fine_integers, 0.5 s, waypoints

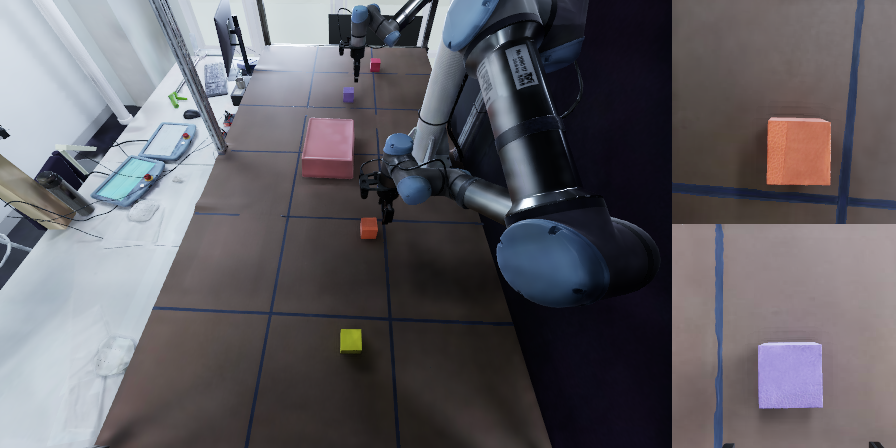R 323 -491 125, 0 0 -100, 0 -100 0, 87. L 232 457 127, 0 1 -100, 7 -100 0, 87. Camera 380 1057 921, 2 -57 -82, -100 -4 0
32258,-49057,12474,-31409,-55,44,8713,23159,45722,12716,-31345,-1115,-40,8683

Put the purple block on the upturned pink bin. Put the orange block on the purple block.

35386,-48434,6624,-31408,-193,44,8737,26789,45628,6821,-31348,-980,-39,8759
